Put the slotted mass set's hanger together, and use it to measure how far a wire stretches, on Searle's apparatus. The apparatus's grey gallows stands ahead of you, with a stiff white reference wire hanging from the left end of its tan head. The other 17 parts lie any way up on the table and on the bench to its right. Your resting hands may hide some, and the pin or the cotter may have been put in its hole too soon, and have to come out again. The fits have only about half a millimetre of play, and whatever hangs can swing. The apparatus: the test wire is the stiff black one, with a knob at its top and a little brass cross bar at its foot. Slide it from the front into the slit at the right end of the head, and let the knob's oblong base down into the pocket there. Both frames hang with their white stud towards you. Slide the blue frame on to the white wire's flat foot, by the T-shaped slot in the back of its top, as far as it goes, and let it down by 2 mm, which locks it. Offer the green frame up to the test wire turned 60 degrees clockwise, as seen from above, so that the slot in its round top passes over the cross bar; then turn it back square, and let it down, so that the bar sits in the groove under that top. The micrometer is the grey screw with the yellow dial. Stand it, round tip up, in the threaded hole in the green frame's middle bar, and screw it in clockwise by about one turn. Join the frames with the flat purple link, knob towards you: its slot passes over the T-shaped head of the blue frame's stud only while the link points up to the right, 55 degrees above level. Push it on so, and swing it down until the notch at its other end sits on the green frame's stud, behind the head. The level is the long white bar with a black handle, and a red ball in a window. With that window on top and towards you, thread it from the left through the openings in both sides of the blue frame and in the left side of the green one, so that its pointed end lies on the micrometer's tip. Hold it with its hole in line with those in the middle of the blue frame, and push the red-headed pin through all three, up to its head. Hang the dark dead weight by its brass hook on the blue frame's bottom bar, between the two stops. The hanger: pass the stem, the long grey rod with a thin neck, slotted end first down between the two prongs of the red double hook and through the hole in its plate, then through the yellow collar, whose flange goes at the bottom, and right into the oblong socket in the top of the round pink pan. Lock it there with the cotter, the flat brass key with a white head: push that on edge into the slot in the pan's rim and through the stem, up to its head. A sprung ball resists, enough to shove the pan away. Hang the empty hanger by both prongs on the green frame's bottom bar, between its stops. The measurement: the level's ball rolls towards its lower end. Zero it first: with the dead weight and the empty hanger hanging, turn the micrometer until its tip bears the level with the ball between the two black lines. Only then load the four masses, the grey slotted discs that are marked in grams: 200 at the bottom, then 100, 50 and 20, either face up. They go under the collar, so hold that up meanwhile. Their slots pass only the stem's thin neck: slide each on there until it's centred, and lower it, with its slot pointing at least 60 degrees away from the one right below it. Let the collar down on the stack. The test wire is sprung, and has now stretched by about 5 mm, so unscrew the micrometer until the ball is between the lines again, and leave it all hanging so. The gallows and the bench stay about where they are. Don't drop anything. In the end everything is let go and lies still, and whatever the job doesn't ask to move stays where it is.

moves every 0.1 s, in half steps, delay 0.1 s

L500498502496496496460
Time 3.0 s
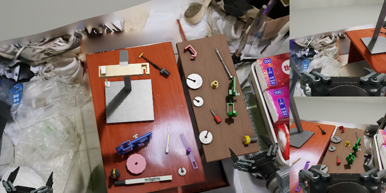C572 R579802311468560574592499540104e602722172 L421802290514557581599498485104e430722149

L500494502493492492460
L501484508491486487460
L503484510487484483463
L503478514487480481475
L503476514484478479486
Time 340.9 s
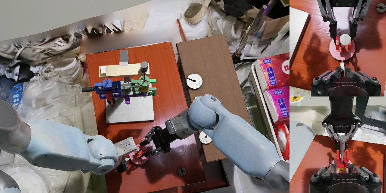C572 R497828304436571472461502592026e603745261 L487836299519598509537502407009e416691295

L510500505
L504500504
L504500502
L504500502
L504500502
L504500504
L504500504
L504500502
L504500502500500498516
L504500502500500498516
L502500502500500498513
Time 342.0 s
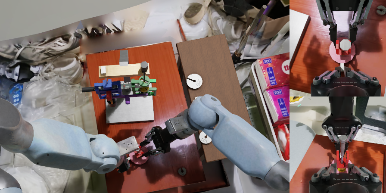C572 R497828304436571472461502592026e603745261 L488836299519598509537502407015e417691295

hold
hold
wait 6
L494482496
L490464495500500502500
L486442495500500500500
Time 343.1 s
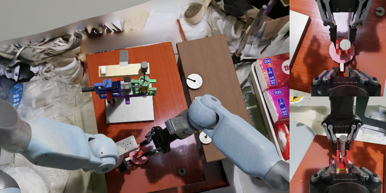C572 R497828304436571472461502592026e603745261 L487834299520598509537501407023e415689294

L486428495500498496500
L484448499503494480509e446450474
L486474501504492468509e433476457
L470494500502490468507
L476494504501488466500
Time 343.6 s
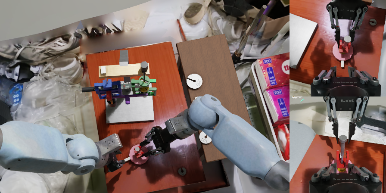C572 R497828304436571472461502592026e603745261 L485823299535593512540496409030e403681288

L478496504503488466500
L480496503503488466500
L484496503503488466500
L484496505503488466500
L490498503503488466500
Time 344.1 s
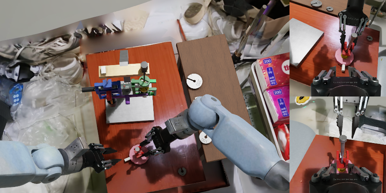C572 R497828304436571472461502592026e603745261 L482820300563576520546485413032e389685274

L492498507505488466500
L496494506507488465500
L494492506508486467500
L488482501512486469500
L480474495516488471500e473546432
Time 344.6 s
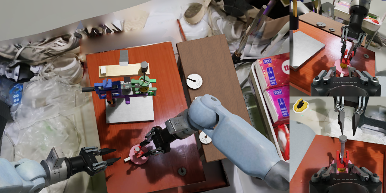C572 R497828304436571472461502592026e603745261 L482816301581550532548475416032e384695264

L459456483525490480500e459522411
L443440482533488490500
L447434484532492498500
L457436489530496500500
L466446501526494500500e472502390
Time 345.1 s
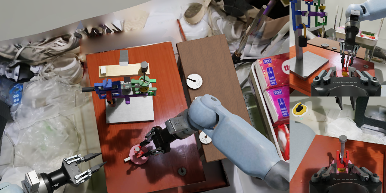C572 R497828304436571472461502592026e603745261 L471803297584530546550491414032e375698244

L472462502520494501500
L490480503510498499500
L496492504
L500498504
L500498504
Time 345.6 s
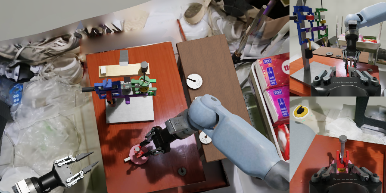C572 R497828304436571472461502592026e603745261 L467797296583525550552501414032e372698229

L500498504
L500498504
hold
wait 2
R502488500502500500490
R502476502
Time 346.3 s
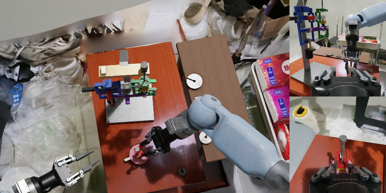C572 R497828304436572472461502592026e603744261 L467796297583525551552501415032e372698229

R500466504504500504490
R496460506504500506490
R498474506
R496486506
R498492506
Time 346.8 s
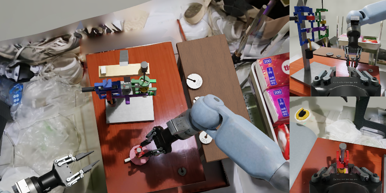C572 R498823303435571473461500592026e606743260 L467796297583525551552501415032e372698229

R499492508
R499492508
R498494506
R498494506
R498494506
R500496504
hold
